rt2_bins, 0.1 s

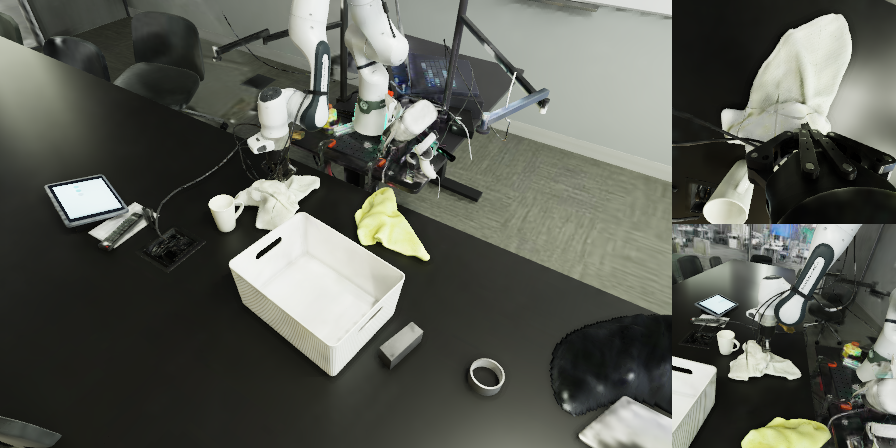R 485 -48 90, -1 0 -100, -32 95 0, 1. Camera 1337 848 1061, -57 -44 -69, -61 79 0

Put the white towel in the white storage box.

0 128 128 150 128 128 128 255
